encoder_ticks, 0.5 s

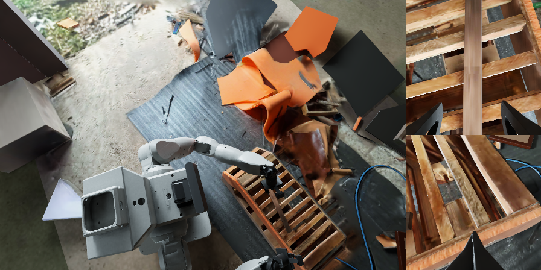R joints 10 -37 -7 114 -51 -48 -20, 568 -426 597, 80 -6 -59, -9 -100 -1, 0. L joints 33 15 -39 -95 -35 48 80, 587 -78 613, 16 -50 -85, -99 -10 -13, 59. Camera 151 -87 1896, 9 34 -94, 96 -27 0
2157,1628,1970,3340,1470,1504,1822,0,2428,2223,1605,963,1655,2592,2962,59

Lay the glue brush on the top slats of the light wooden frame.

2159,1625,1966,3343,1478,1522,1823,0,2427,2221,1604,963,1658,2592,2962,60
